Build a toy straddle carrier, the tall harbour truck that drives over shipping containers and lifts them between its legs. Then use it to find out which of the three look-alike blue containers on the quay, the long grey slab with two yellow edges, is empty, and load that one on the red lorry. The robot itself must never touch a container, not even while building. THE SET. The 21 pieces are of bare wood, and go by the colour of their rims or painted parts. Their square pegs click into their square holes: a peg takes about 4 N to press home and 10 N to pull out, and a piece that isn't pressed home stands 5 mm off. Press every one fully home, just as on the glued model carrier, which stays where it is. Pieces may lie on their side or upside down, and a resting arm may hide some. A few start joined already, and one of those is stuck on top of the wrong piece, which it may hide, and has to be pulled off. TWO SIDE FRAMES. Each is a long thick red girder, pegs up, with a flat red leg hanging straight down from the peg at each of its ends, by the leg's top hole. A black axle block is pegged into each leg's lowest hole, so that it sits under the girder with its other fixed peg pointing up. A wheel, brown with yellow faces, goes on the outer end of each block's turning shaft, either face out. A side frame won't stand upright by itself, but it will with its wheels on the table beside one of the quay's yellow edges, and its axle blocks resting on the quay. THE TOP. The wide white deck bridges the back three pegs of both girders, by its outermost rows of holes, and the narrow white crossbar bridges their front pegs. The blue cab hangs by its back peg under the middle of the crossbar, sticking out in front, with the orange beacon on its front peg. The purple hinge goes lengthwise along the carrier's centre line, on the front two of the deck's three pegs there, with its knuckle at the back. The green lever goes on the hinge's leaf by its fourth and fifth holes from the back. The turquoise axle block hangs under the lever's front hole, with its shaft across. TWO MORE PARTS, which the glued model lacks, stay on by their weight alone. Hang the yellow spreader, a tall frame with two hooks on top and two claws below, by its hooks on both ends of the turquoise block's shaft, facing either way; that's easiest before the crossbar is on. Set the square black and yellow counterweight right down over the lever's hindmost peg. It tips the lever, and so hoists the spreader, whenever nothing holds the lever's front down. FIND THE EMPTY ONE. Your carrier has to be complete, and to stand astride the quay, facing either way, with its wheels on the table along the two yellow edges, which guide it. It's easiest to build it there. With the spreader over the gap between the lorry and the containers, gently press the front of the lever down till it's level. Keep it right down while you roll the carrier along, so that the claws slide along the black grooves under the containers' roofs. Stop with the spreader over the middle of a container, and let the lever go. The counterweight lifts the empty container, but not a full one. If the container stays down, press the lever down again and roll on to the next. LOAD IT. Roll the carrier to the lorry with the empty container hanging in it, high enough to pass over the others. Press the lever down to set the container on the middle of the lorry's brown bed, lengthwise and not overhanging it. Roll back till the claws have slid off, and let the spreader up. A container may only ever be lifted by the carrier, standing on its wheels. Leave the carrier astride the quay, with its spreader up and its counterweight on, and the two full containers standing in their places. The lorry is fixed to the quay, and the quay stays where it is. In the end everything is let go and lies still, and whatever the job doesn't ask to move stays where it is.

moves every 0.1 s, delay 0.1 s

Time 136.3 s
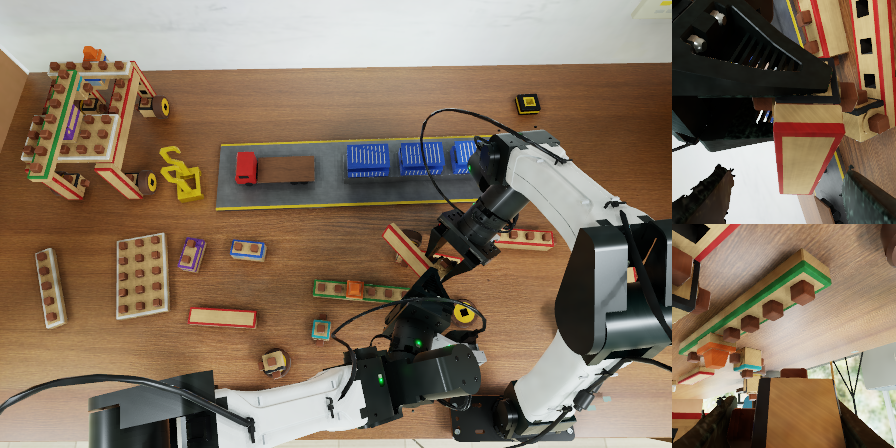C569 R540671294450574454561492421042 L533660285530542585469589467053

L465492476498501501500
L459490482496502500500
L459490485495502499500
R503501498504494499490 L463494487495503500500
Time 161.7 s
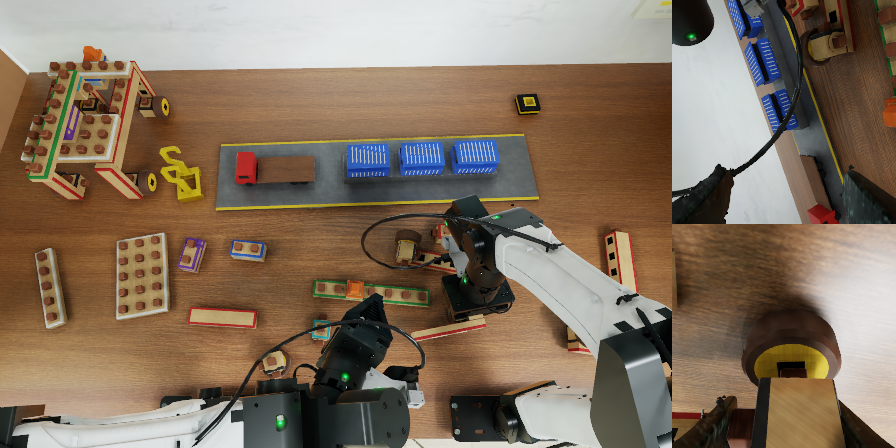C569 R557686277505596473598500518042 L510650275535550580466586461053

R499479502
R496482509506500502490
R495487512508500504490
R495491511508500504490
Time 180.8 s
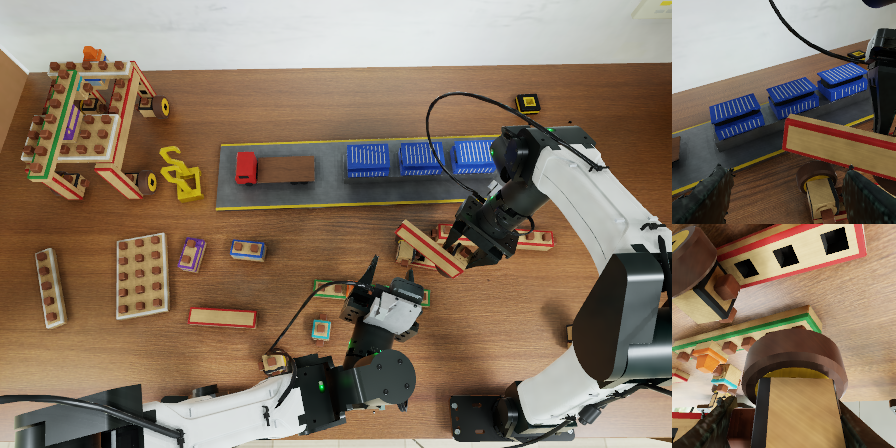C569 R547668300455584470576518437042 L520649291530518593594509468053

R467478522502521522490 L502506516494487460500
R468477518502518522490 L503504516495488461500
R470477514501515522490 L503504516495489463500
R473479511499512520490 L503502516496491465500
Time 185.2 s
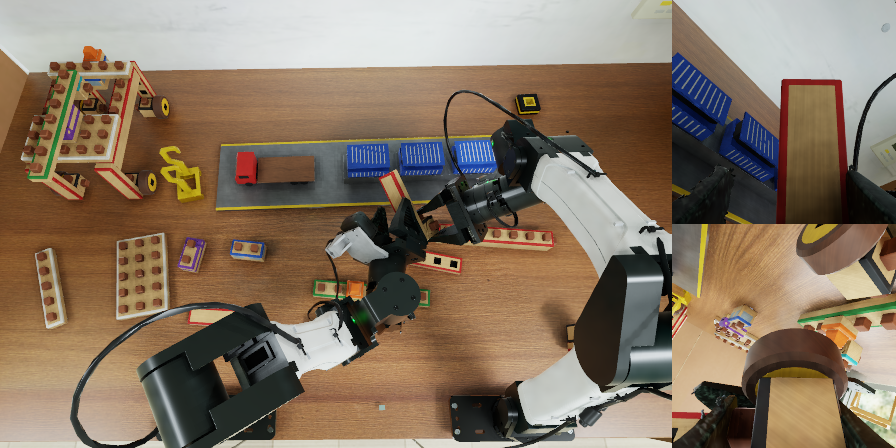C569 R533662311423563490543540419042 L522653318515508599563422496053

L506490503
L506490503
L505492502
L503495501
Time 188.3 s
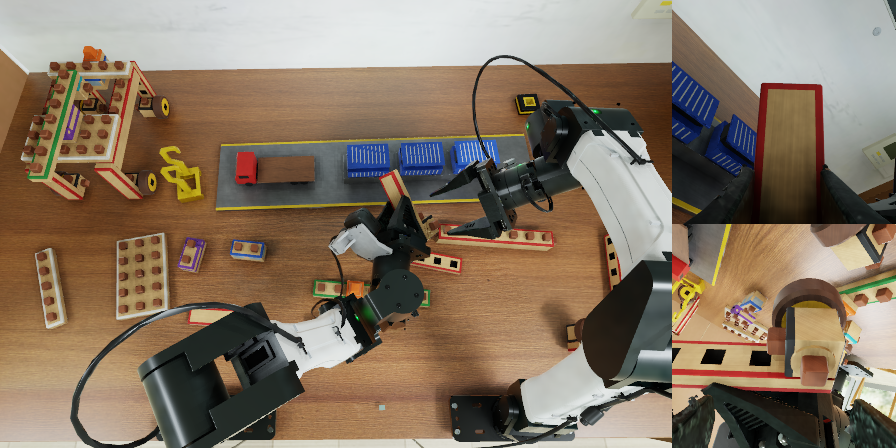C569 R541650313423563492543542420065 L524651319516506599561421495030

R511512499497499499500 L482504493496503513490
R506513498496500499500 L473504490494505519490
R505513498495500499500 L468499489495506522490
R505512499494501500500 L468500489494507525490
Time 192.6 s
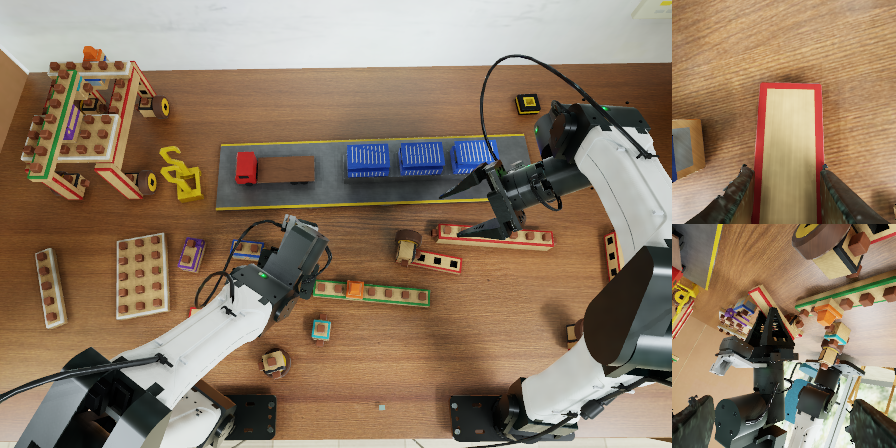C569 R544652312423563489543539419065 L476688302496589546595517476031

L500497500500500500535
L500497500500500500517
L500497500
L500497500
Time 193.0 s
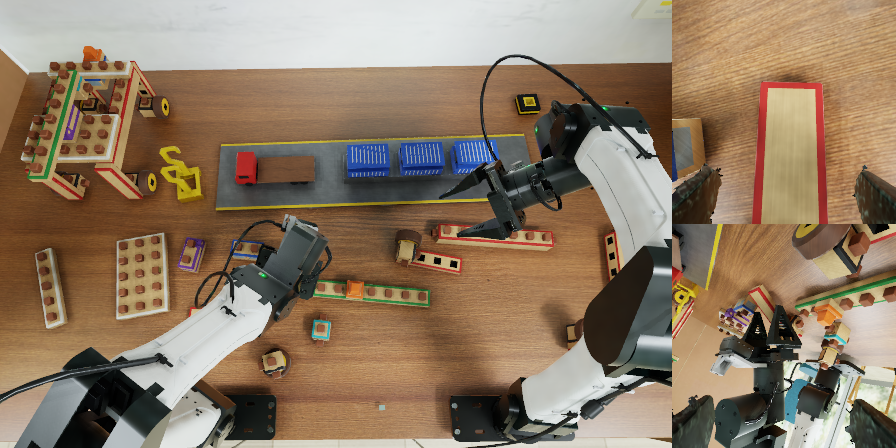C569 R544652312423563489543539419065 L476688302496589546595517475065

L501497500
R505504500496501494489 L505481498503500498500
R510508500493503488489 L509465496505500496500
R519514502490505479494 L511455496507500495500
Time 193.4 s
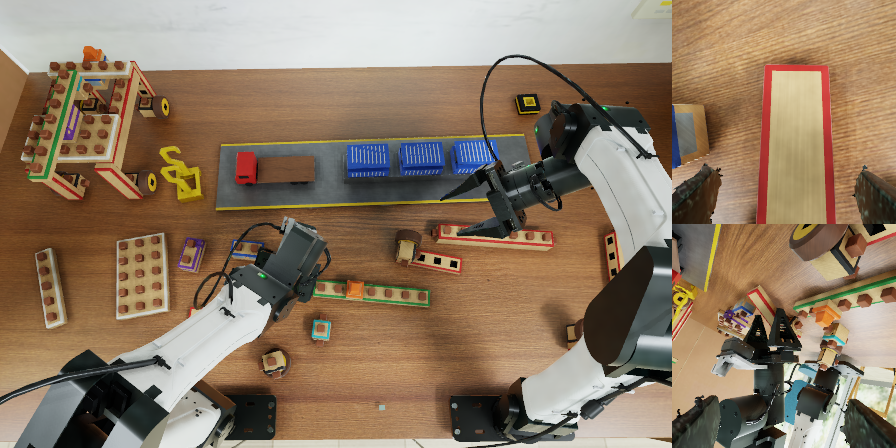C569 R545653312425565489544537418057 L474688300494590543595518475065

R525516504489507473500 L513453497508499494500
R531519507488509467500 L511460496506498495500
R534523507487511463500 L509466496505498496500
R539529505487513459500 L507481498503498498500
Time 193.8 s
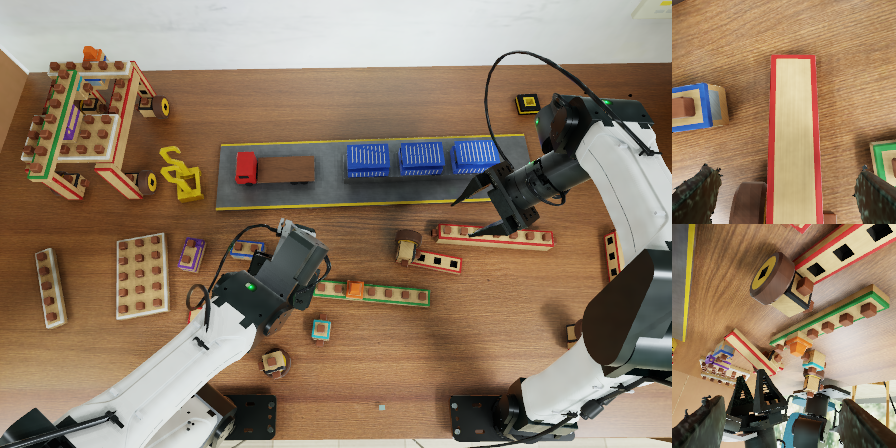C569 R552657312442581486545518413054 L475677296496589544595517474065

R542534502486515456500 L504494499502498499500
R545532503491518454500 L504497501
R546528504495519453500 L504497501
R546526501498520454500 L504497501
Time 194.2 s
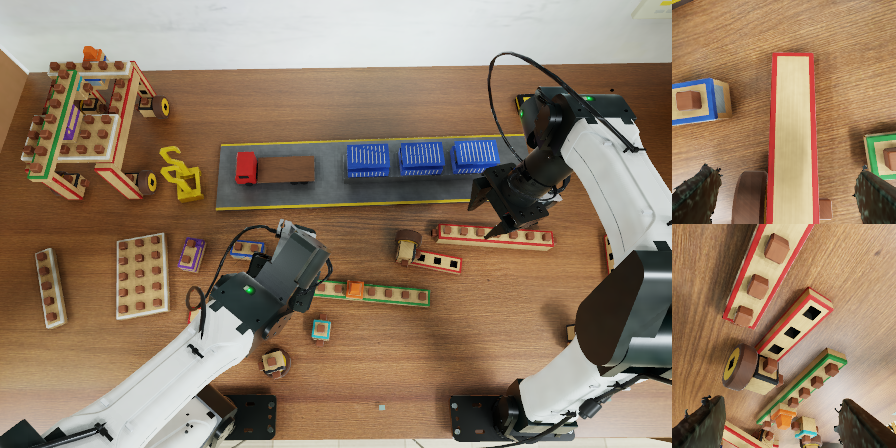C569 R562664314476596485536494407054 L475676295496589545595517475065

R546524500501520455500 L504497501
R544521500504520458500 L504497501
R542517500507519461500 L504497501
R539513500509517465500 L503498501
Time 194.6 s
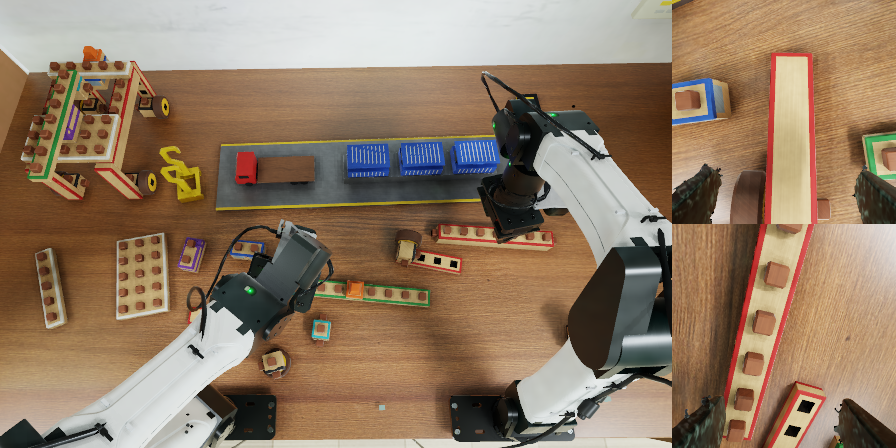C569 R572673315513598488514486402054 L476675295496589545595517475065

R537511500510515468500 L502498502
R534513500509513472500 L501498502
R532517499507511475500 L501498502
R529519497504508482500 L501498502
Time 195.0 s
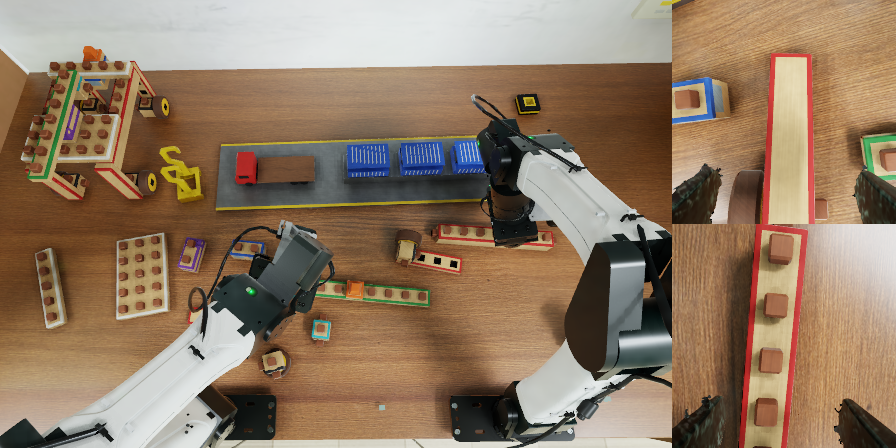C569 R582680315540591494496495400054 L476675295496589545595517476065

R527521496501505487500 L501498502
R519514499499503491500 L501498502
R515507501498502493500 L501498501
R511504502498501495500
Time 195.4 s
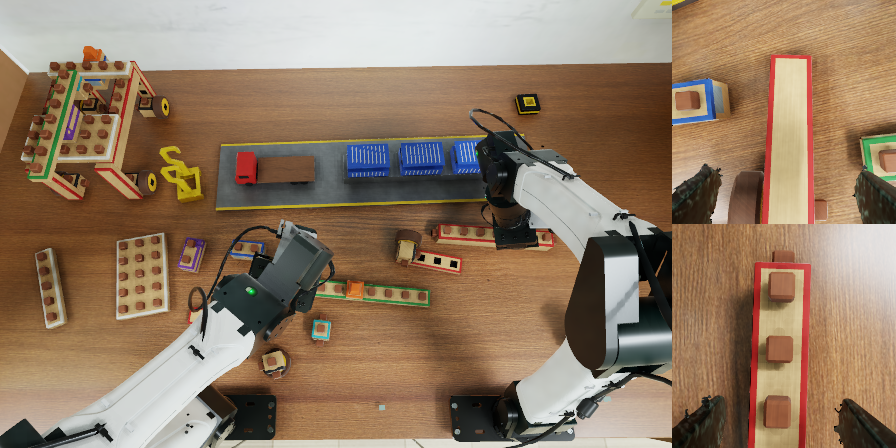C569 R586684316547588497493500400054 L476675295496589546596517476065

R509504502499501495500
R509504501498501496500
R509504500498501496500
R508504500498501496500
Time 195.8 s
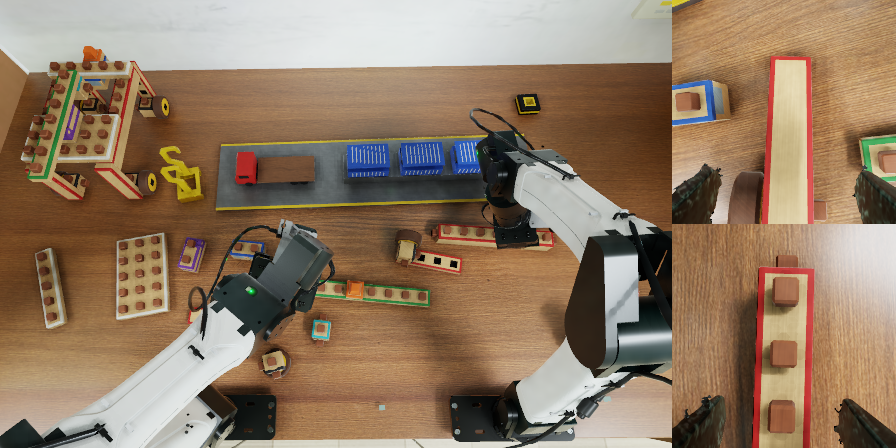C569 R586684316547588497493501400054 L476675295496589546596517476065

R508504500498501496500
R507503500498501497500
R505502501
R502500502
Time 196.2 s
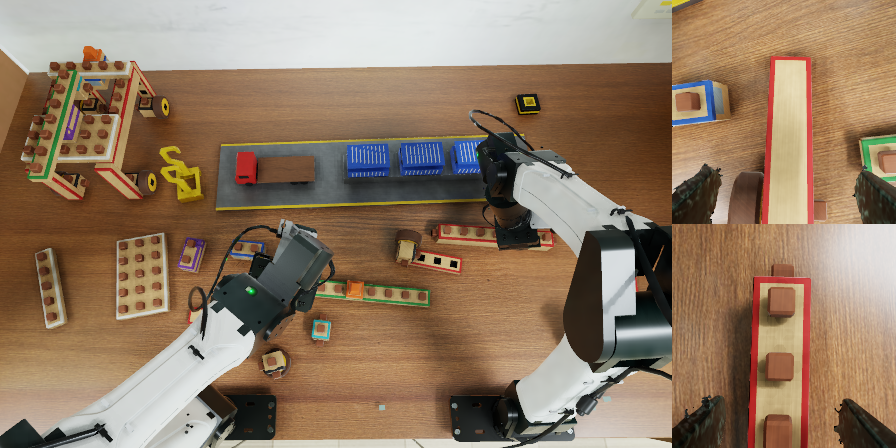C569 R588685316549587495492499400054 L476675295496589546596517476065

R500499502
R500498503
R499498502
R499499502
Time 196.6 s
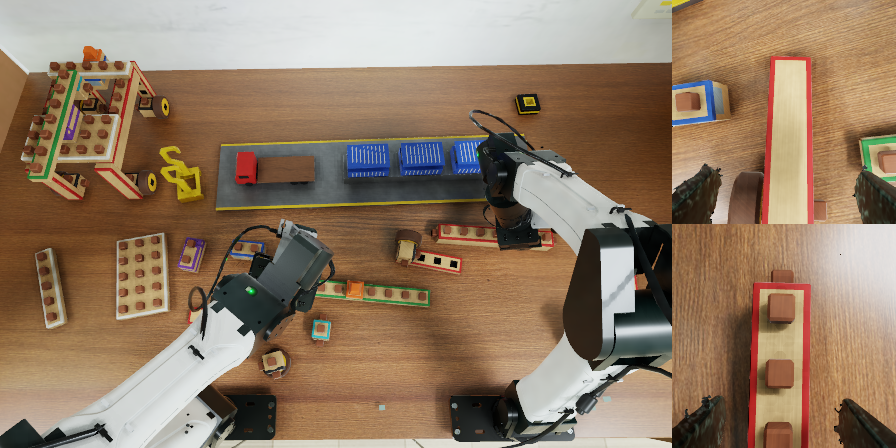C569 R588685316550587495492499400054 L476675295496589546596517476065

hold
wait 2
R502505497
R504510495499500500500
R505512493
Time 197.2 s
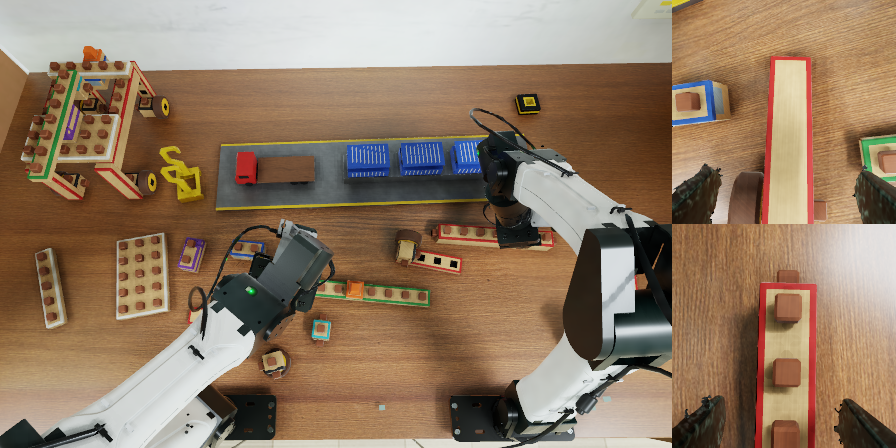C569 R589685317550587497492501400054 L476675295496589546596517476065

R506514489497500500500
R508517488497499500500
R509519489496499500500
R509519489495498500500
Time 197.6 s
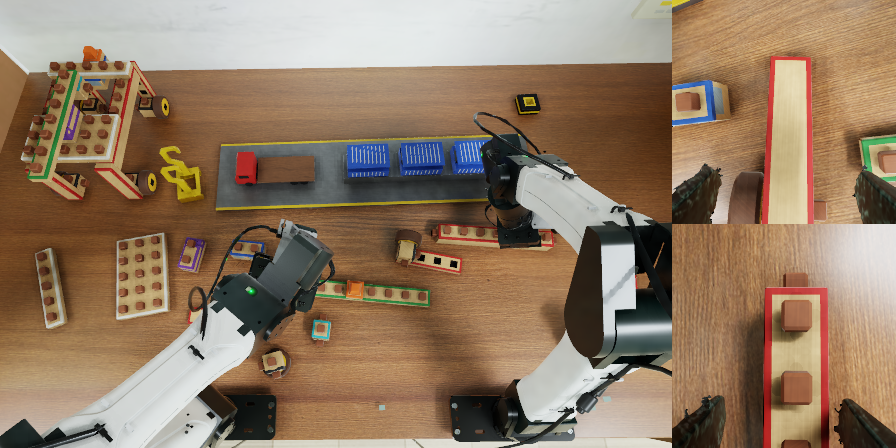C569 R590688317550587498490503401054 L476675295496589546596517476065

R509518490496498500500
R508515491497497500500
R507512492497497500500
R504510492496497499500
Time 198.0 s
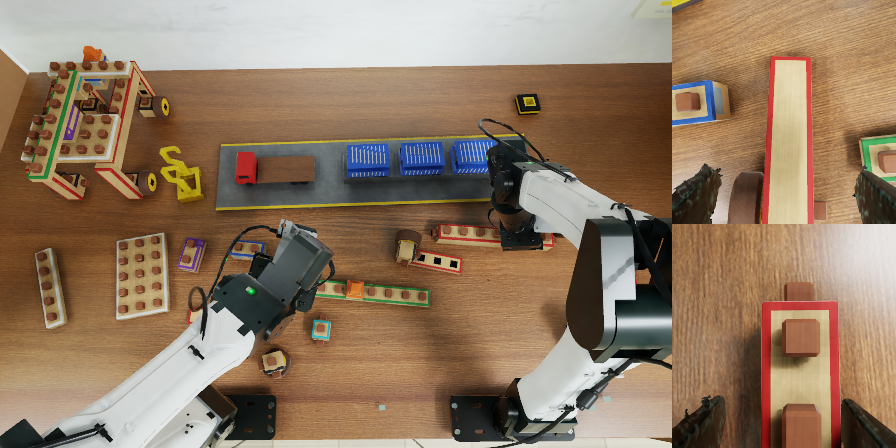C569 R593692318550587499490505401054 L476675295496589546596517476065

R503508491495498500500
R502507490495498500500
R501505491496498500500
R501505491496498500500
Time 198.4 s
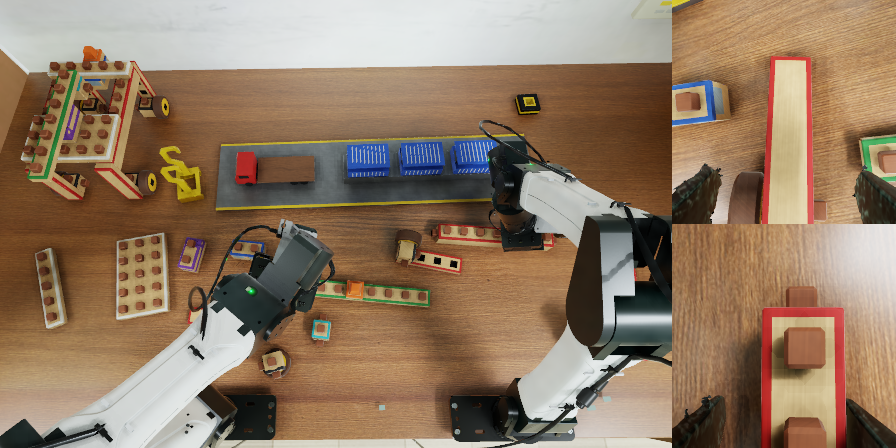C569 R594693318550587499490504401054 L476675295496589546596517476065

R501505491496498500500
R501504492497498500500
R501503495
R500501498
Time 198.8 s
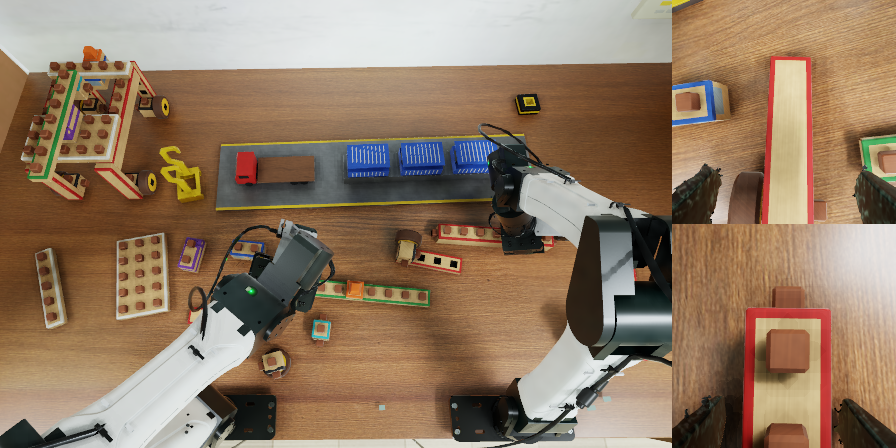C569 R594694316550587497492501400054 L476675295496589546596517476065

hold
R500499500501500500460
R500499500501500500460
R500499500500500500468
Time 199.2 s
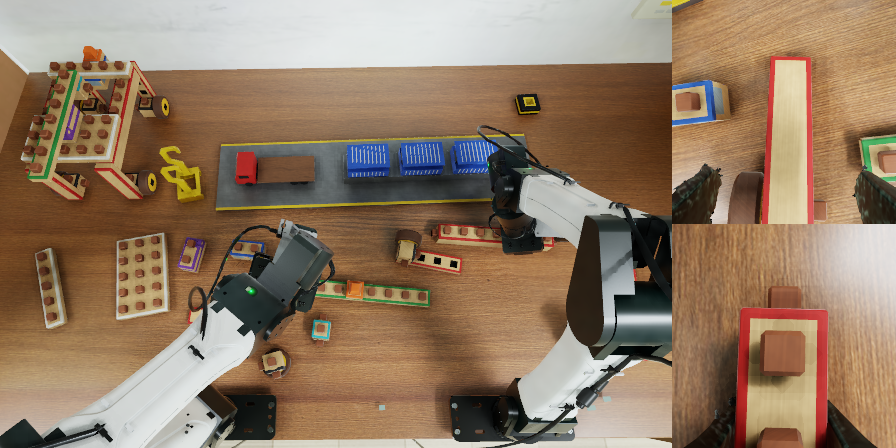C569 R594694315550587497492501400032 L476675295496589546596517476065

R500499500500500500470
R500498500500500500470
R500498500500500500470
hold
hold
hold
hold
hold
R500499502
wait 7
R498481504502500502490
R497463506503500503490
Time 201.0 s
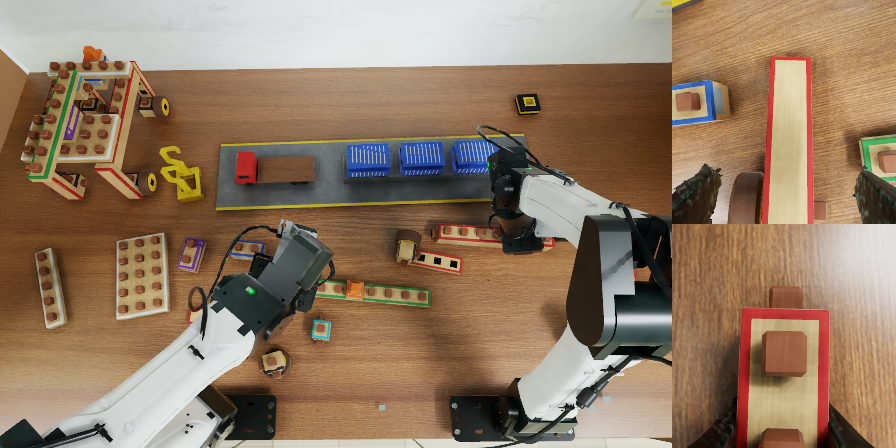C569 R594694315550587496492500400031 L476675295496589546596517476065

R490458507504500511490
R484463509505501518490
R476476503502501525490
R469485499500501530490
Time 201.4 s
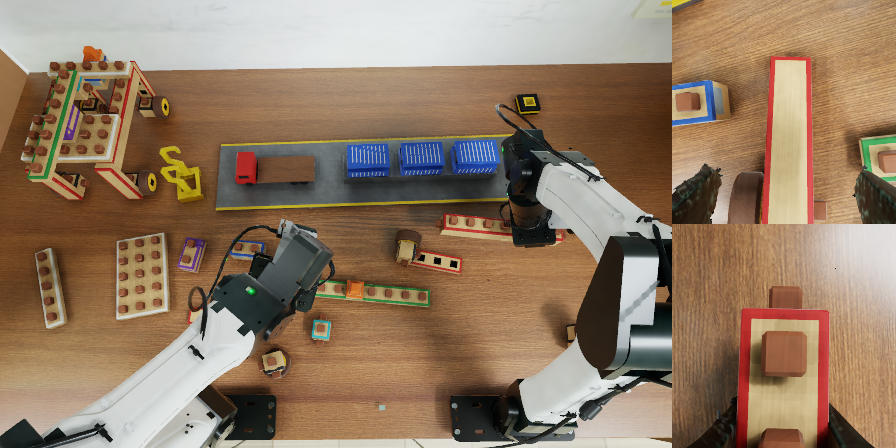C569 R592683315542591495491499400031 L476675295496589546596517476065

R465487498502501533490
R463485500503501535490
R461486496503502537490
R459488494503503538490
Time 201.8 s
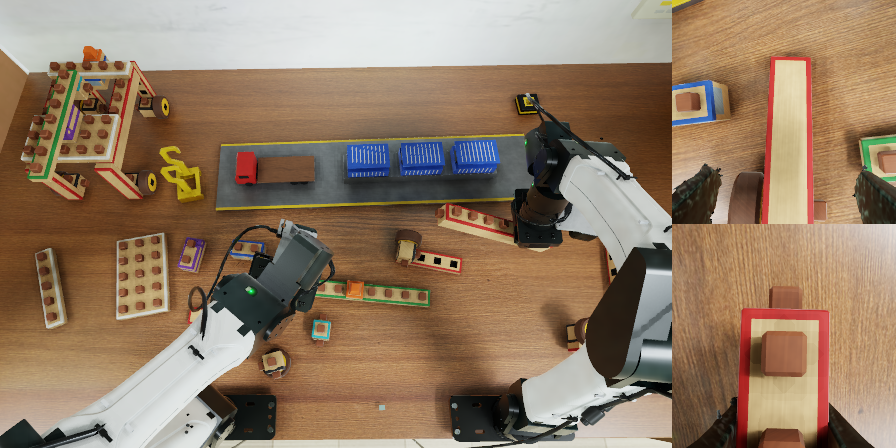C569 R584679312510599491489492401031 L476675295496589546596517476065

R458487494505503538490
R456485495506503539490
R455484493507503540490
R455484492508503540490
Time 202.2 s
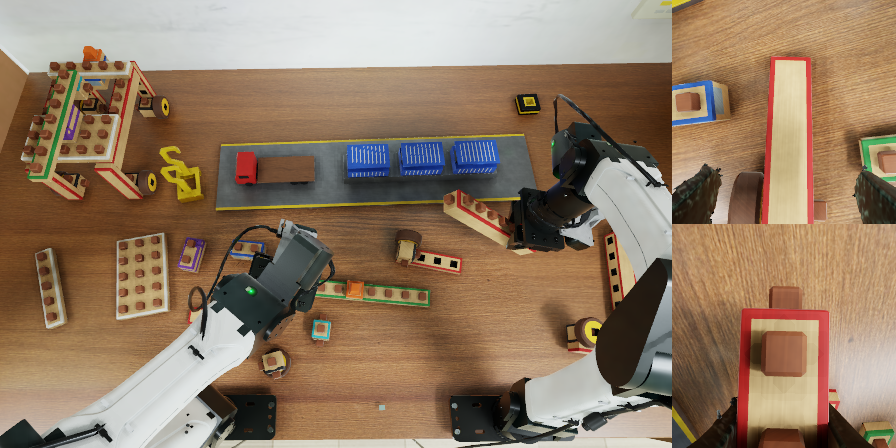C569 R577676310481598495487493401031 L476675295496589546596517476065

R455483492509504539490
R456481494510504539490
R457480495511504538490
R460480497513504537490
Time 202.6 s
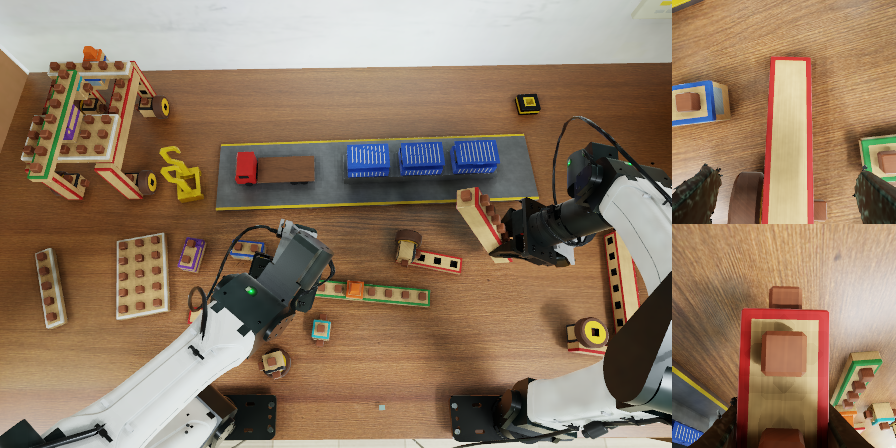C569 R567674306450587502484493402031 L476675295496589546596517476065

R462481497513503535490
R464481497513503533490
R468487498511502531490
R471492497509503529490
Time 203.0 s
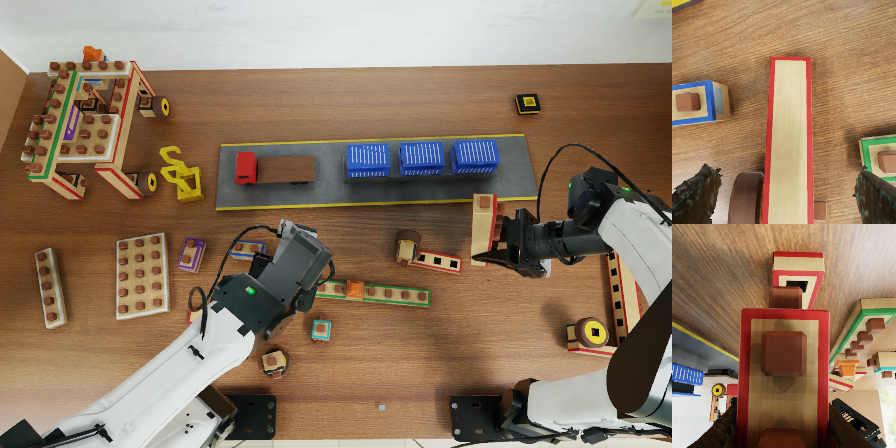C569 R559672304429569512482498402031 L476675295496589546596517476065

R478501499506502523490
R484508499503502517490
R489506500501501513490
R491501498499501511490
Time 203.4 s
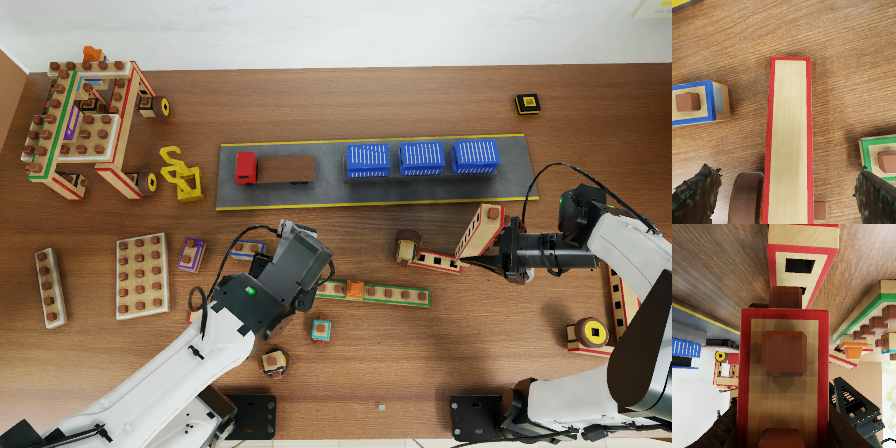C569 R554675304420557517481503402031 L476675295496589546596517476065

R492497499500501510490
R493496499500501509490
R493497499499501508490
R493497499499502508490
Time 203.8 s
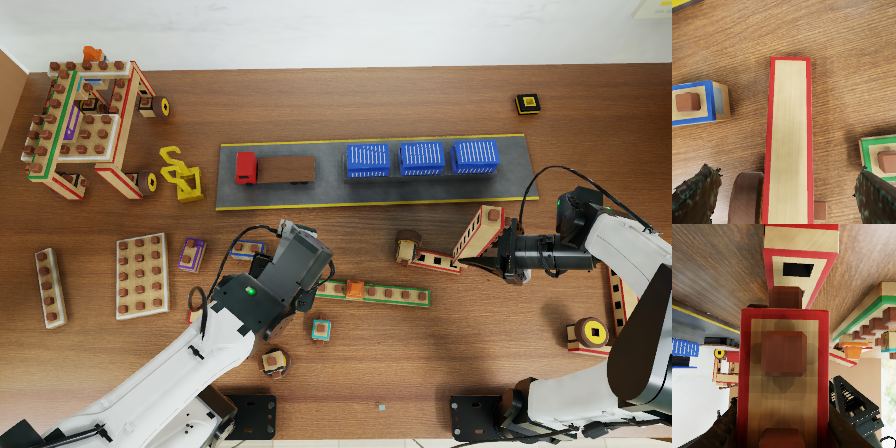C569 R554675304418555517481502402031 L476675295496589546596517476065

R494497499499502507490
R496497500500501505490
R498497501500501503490
hold
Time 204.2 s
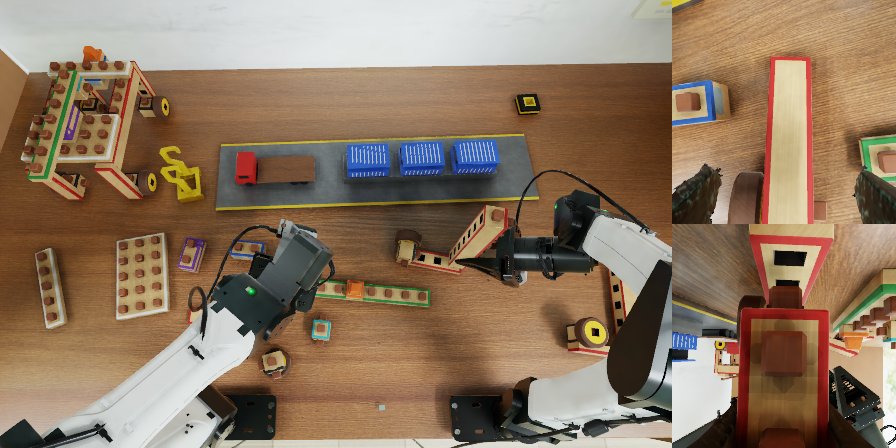C569 R552674304416551517480501402031 L476675295496589546596517476065

hold
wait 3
R501502498498500499490
R501503497496501499490
R501504498496501498490
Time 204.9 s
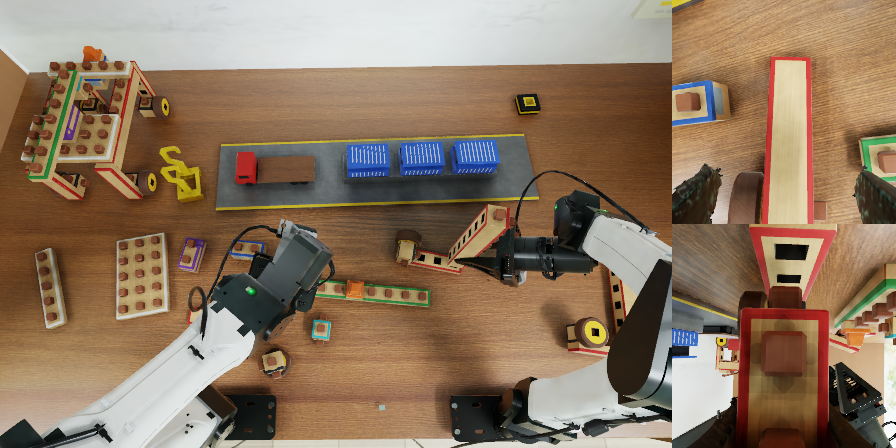C569 R552674304415550518480501402031 L476675295496589546596517476065

R501506499497500498490
R501506499
R501507499
R501507499
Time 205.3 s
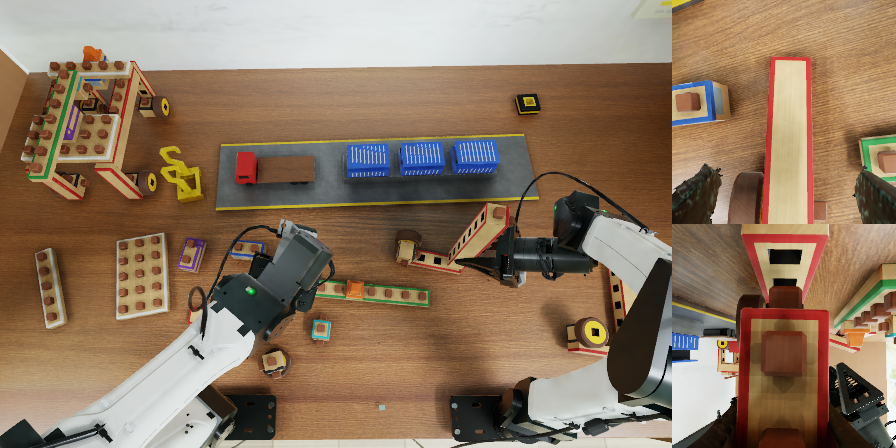C569 R552675304415550517479499402031 L476675295496589546596517476065

R501507499
R501508499
R501508499498499499490
R501507498
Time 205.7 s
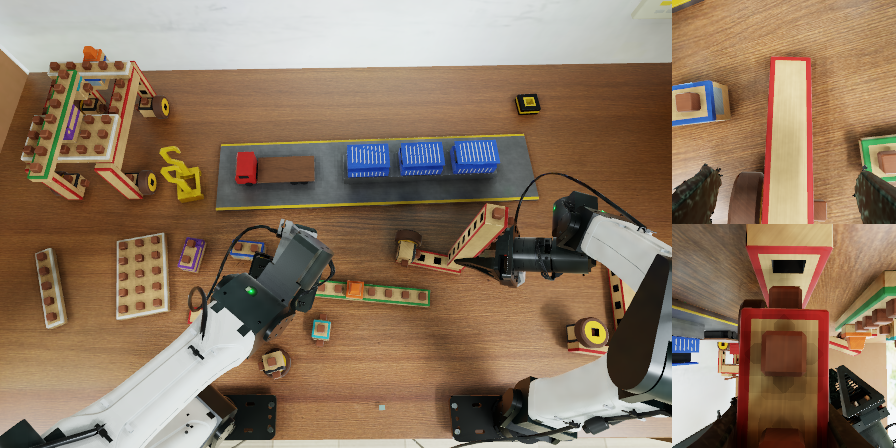C569 R553676304415550517479498402031 L476675295496589546596517476065

R501506499
R501505499
R501505499
R501505499
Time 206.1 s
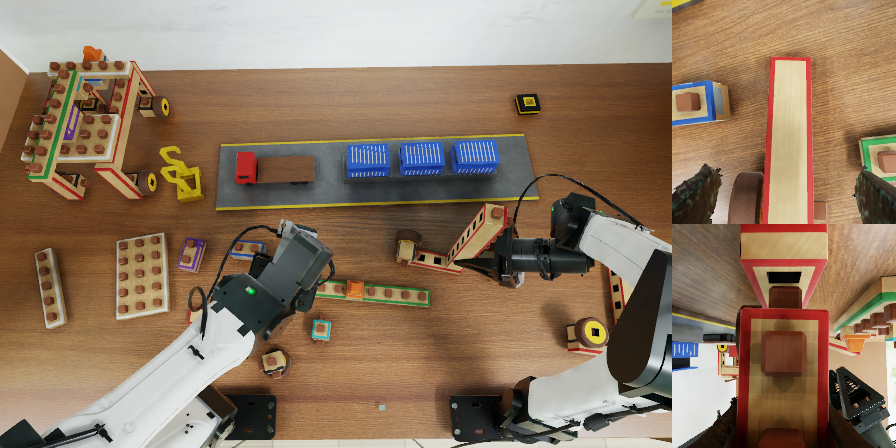C569 R553677304415550517479497402031 L476675295496589546596517476065

R501506499
R501506499
R501506499498499499490
R501506499
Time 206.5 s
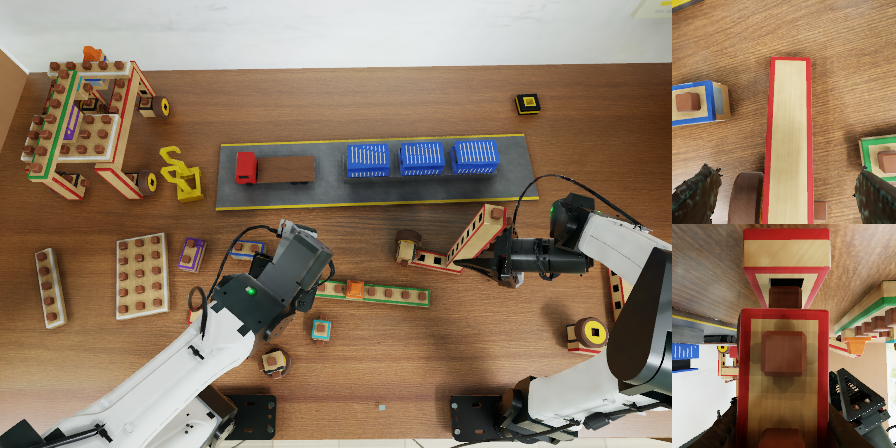C569 R553678304415550517479497402031 L476675295496589546596517476065

R501506499
R501505500
R501505499
R501505499
R501505499
R501505499
R501505499499498498490
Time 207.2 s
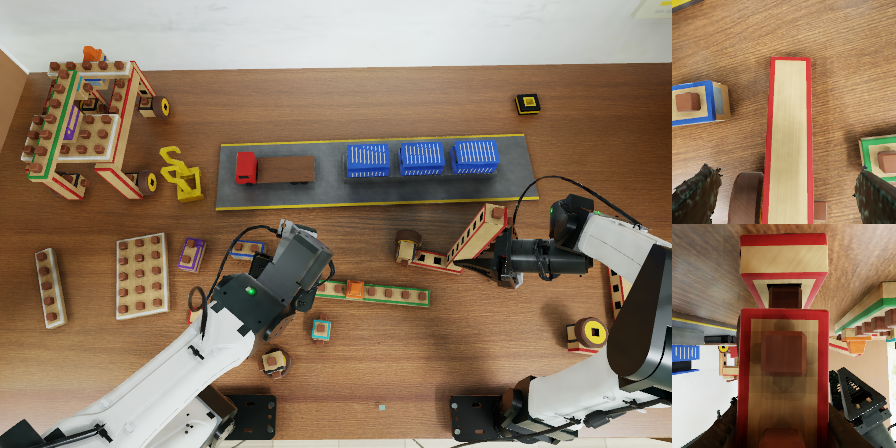C569 R553678304415549517478496402031 L476675295496589546596517476065

R501504499500498497490
R501504500500498497490
R501503500500498497490
R500499502
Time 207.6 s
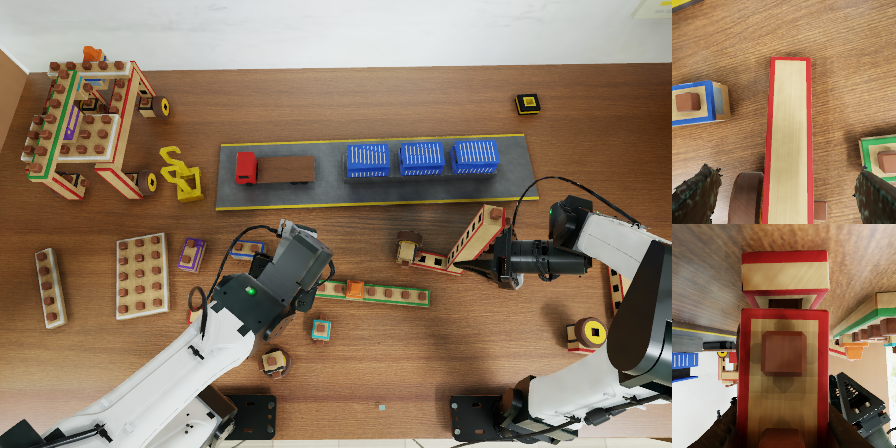C569 R553680304415551516479495402031 L476675295496589546596517476065

R501499502
R501499502
R501499502
hold
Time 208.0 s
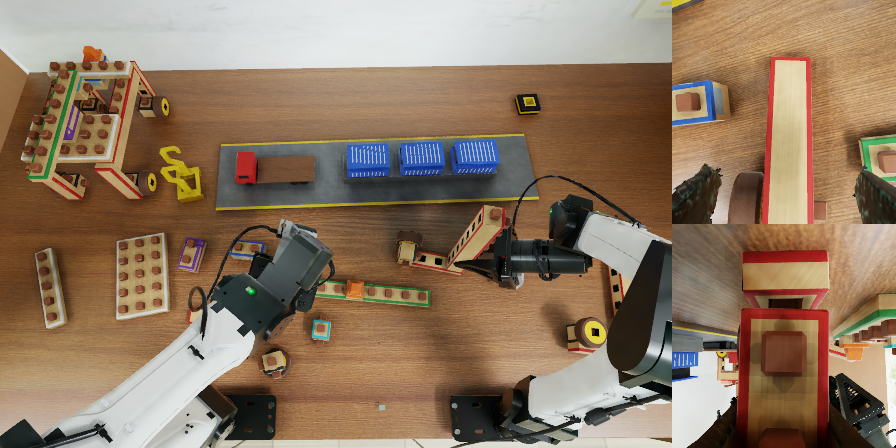C569 R553679304416551516479496402031 L476675295496589546596517476065

hold
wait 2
R501507497500499498490
R503515493500499496490
R505520489498498494490
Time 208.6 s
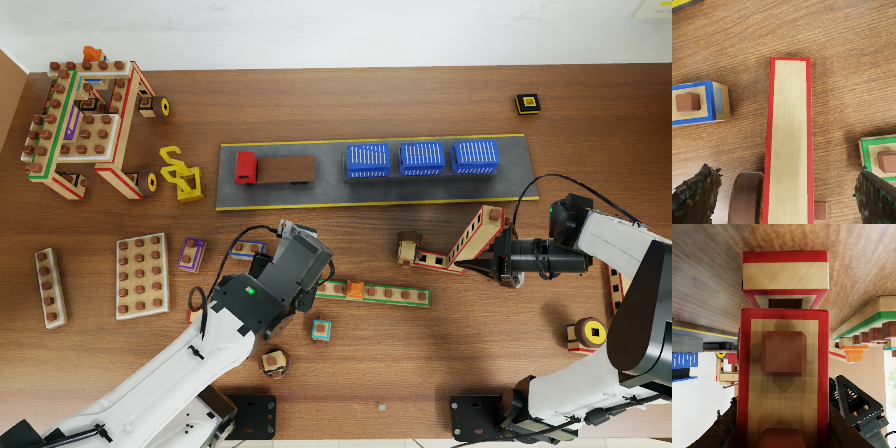C569 R553680304416552515480497402031 L476675295496589546596517476065

R506525485495498492490
R506526483493497491490
R507527482492497490490
R507527482492498490490
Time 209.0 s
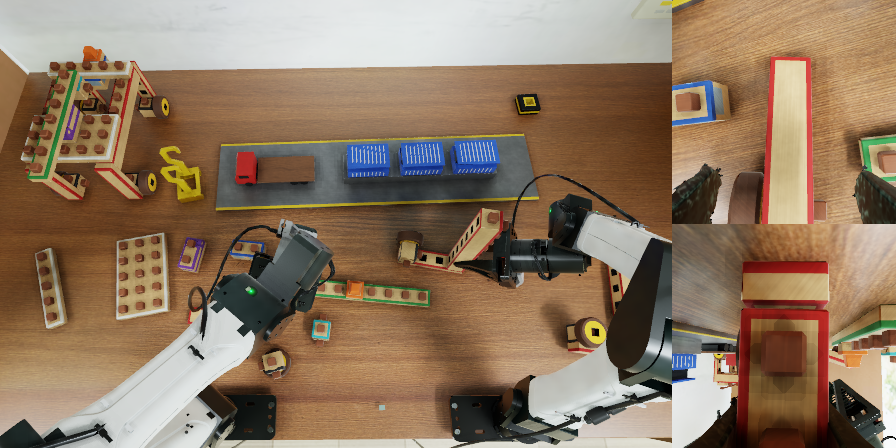C569 R554681304416552515481498402031 L476675295496589546596517476065

R507527482492498490490
R507527482492498490490
R507527482492498490490
R504519487494499494490
R501510491497500498490
R499505494498500500490
R498500497500501503490
R498500497
R498501496
R498501496
R498501496
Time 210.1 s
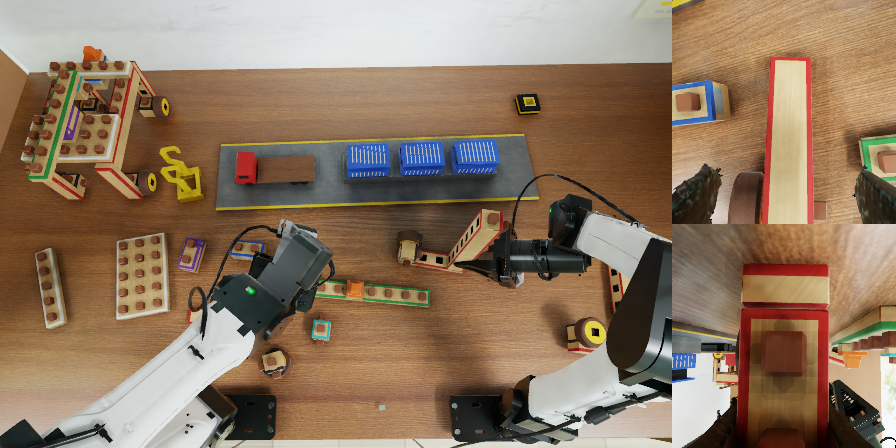C569 R554681304416552515481499402031 L476675295496589546596517476065

R498501496
R498501496
R498501496
R498501496
R499501497
R499501498
